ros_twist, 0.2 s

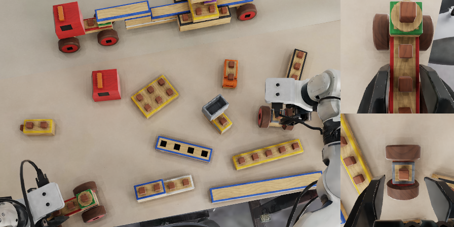R 333 -258 73, 4 26 -97, 98 -18 -1, 46. L 170 230 66, 14 -51 -85, -95 -30 2, 31. Camera 70 17 929, 31 -3 -95, -10 -100 0

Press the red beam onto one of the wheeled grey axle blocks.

right_twist: {linear: {x: 0.000, y: 0.000, z: 0.000}, angular: {x: 0.00, y: 0.00, z: 0.00}}
right_gripper: {position: 0.047}
left_twist: {linear: {x: 0.001, y: -0.001, z: -0.004}, angular: {x: 0.00, y: 0.00, z: 0.00}}
left_gripper: {position: 0.000}
